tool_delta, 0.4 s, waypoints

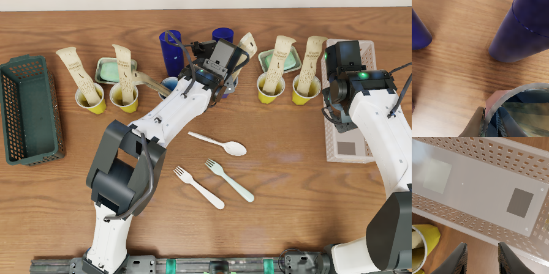R 323 743 309, 37 90 21, 30 9 -95, 26. L 14 812 431, 3 85 53, 98 -13 16, 11. Camera 900, 0 95 32, 100 0 0

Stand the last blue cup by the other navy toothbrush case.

R500500500500500500501 L483490512503496501489
